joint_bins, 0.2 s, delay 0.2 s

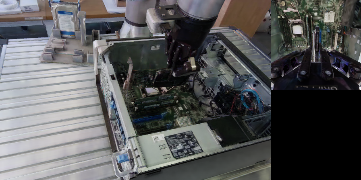R joints 64 -91 110 -104 -91 -113, 446 -73 207, -10 2 -99, 99 -3 -10, 16. Camera 756 -303 520, -63 29 -72, 30 95 12

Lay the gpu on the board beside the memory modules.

128 134 133 117 128 128 1
